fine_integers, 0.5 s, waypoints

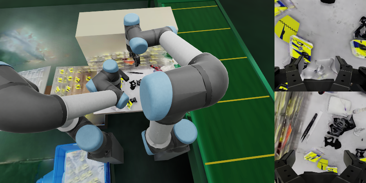R 470 -6 202, 0 0 -100, -94 -35 0, 85. L 321 117 54, -1 0 -100, -77 -64 0, 56. Camera -157 4 924, 48 -2 -88, -7 -100 -1
46995,-645,20232,25756,-17937,61,8494,32127,11748,5409,28407,-13412,-141,5563

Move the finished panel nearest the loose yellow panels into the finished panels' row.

46995,-646,20233,25767,-17943,87,8493,35282,14502,4371,27506,-15242,-21,5556
